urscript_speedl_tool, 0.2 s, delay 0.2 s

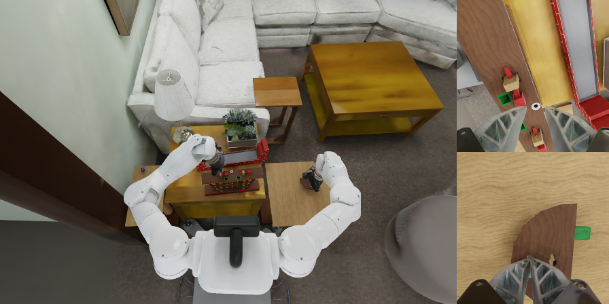R 480 1326 530, 0 100 1, 11 -1 99, 5. L -40 1125 550, 27 96 11, 17 -16 97, 21. Camera 1389, -1 87 50, 100 1 0

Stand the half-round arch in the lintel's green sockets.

speedl(in_tool([0.000, 0.000, 0.000, 0.00, 0.00, 0.00]), a=5) # right
rq_move(255) # right
speedl(in_tool([0.015, 0.048, -0.037, -0.22, -0.01, 0.65]), a=5) # left
rq_move(209) # left
